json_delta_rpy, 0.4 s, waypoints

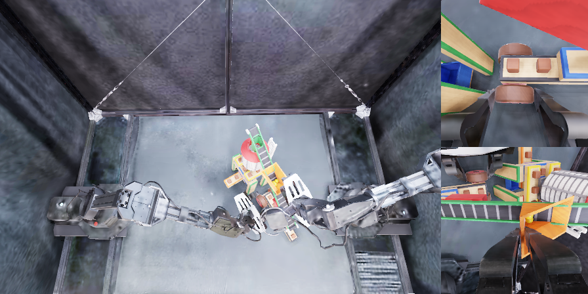R 17 -157 252, 48 28 -83, 71 44 56, 3. L 31 -118 28, 53 -44 -72, -81 -51 -29, 51. Camera -188 18 1056, 40 2 -92, 0 -100 -2

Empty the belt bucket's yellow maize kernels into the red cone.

{"right": {"position": {"x": 31.6, "y": 19.5, "z": 38.3}, "rotation": {"roll": 0.7, "pitch": -0.2, "yaw": -0.6}, "grip": 0.00}, "left": {"position": {"x": -0.4, "y": -0.1, "z": 0.1}, "grip": 0.18}}
